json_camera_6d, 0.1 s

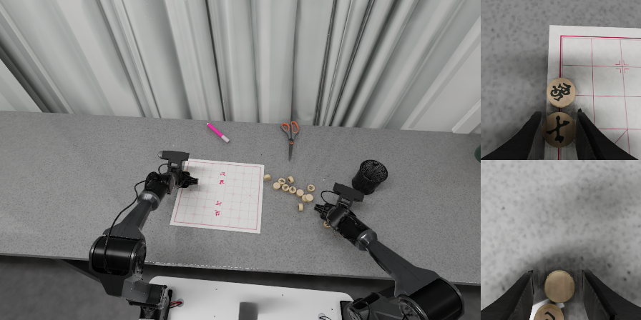R 315 184 935, 20 15 97, 90 37 -25, 38. L -210 64 1009, 5 0 100, 99 10 -5, 25. Camera 905, 0 -57 -82
{"right": {"position": [0.315, 0.184, 0.935], "rotation": [0.395, -0.916, 0.064, 0.896, 0.369, -0.248], "gripper": 0.038}, "left": {"position": [-0.210, 0.064, 1.009], "rotation": [0.102, -0.995, 0.000, 0.994, 0.101, -0.050], "gripper": 0.025}}

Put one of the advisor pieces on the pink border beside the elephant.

{"right": {"position": [0.315, 0.190, 0.942], "rotation": [0.402, -0.913, 0.067, 0.894, 0.375, -0.245], "gripper": 0.037}, "left": {"position": [-0.209, 0.067, 1.014], "rotation": [0.086, -0.996, 0.000, 0.995, 0.086, -0.057], "gripper": 0.018}}
